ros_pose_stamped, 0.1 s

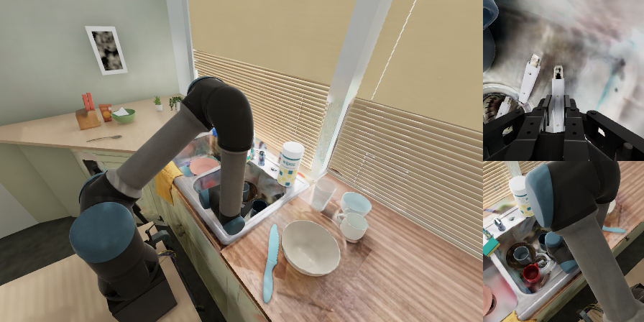R 444 81 42, 0 0 -100, -96 -29 0, 15. Camera 63 -386 874, 53 60 -59, 77 -64 4
pose: {position: {x: 0.4437, y: 0.0815, z: 0.0419}, orientation: {x: 0.802, y: -0.597, z: 0.002, w: 0.000}}
gripper: {position: 0.0147}

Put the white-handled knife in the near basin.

pose: {position: {x: 0.4431, y: 0.0832, z: 0.0395}, orientation: {x: 0.802, y: -0.598, z: 0.001, w: 0.000}}
gripper: {position: 0.0003}
